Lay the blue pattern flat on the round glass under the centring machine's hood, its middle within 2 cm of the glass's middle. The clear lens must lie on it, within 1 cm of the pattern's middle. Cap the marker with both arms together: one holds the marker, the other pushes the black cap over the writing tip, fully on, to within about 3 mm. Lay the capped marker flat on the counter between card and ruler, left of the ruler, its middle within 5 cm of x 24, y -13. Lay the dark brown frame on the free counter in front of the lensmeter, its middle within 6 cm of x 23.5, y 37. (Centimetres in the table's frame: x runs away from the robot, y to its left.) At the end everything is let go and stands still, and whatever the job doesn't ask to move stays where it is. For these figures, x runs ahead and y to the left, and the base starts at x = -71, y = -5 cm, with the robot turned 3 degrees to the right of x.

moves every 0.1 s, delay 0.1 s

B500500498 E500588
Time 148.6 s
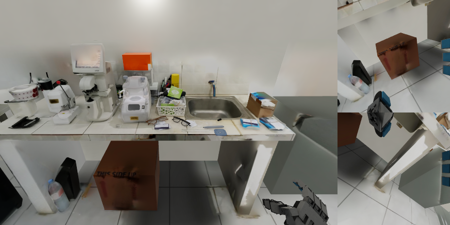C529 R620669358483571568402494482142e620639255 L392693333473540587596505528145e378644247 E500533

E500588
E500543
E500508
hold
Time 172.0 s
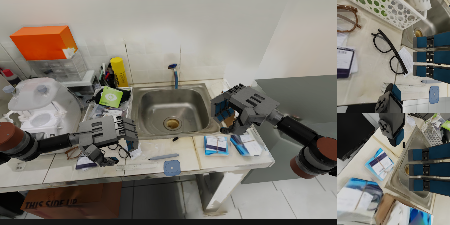C546 R547615345481598501510503401022e656603279 L453643334506599509565489575044e340598282 E500546

L500504509e506509500
L500500501
hold
hold
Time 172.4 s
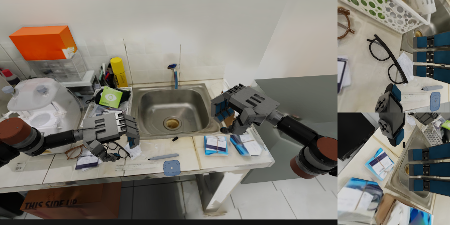C546 R547615344481598501510503401022e656603279 L453644336507599508565489575044e343603282 E500546

hold
L500506500e501504498
L499517500500497500500e503513492
L498519500500496500500e503514490
L499510498e501507495
hold
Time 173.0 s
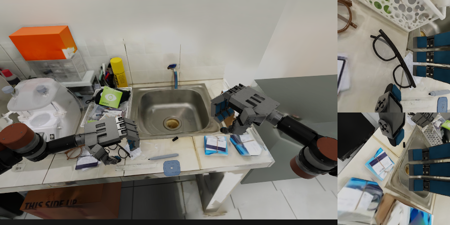C546 R547615344481598501510503401022e656603279 L452650336506599509562489578044e343606280 E500546

hold
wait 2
L501501501
L501501502
L501501501
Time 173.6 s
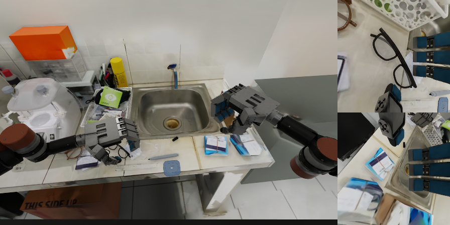C546 R547615344481598501510503401022e656603279 L453650337506599508562489578044e344606279 E500546

L500501500
L500502500
L500502500
L500500500
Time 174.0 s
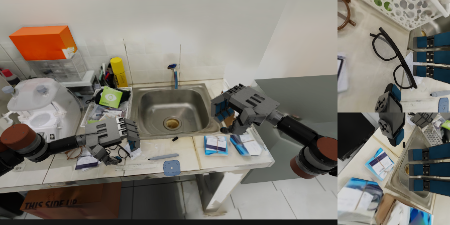C546 R547615345481598501510503401022e656603279 L453651337507599508562489578043e344607279 E500546

hold
L500499499
hold
hold
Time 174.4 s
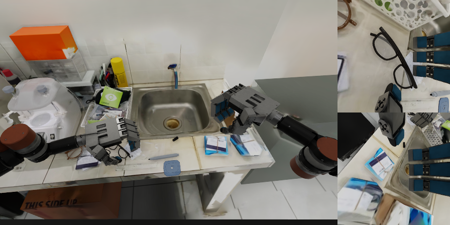C546 R547615344481598501510503401022e656603279 L453651337506599509562489578043e344607279 E500546

hold
L500501500500500500486
L499502499500500500486
L499501499
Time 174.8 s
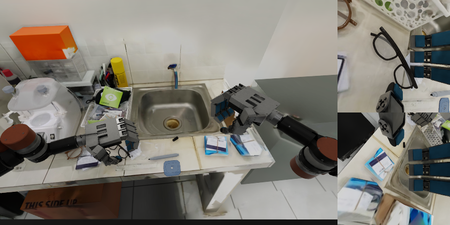C546 R547615344481598501510503401022e656603279 L453651336506599509562489578027e344607279 E500546

L499501499
L499502499
hold
hold
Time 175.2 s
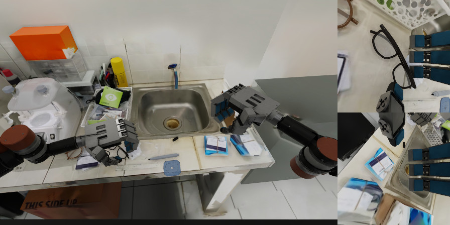C546 R547615344481598501510503401022e656603279 L452652336507599508562489578027e344607279 E500546

hold
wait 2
L500500500500500500490
L500500500500500500490
hold
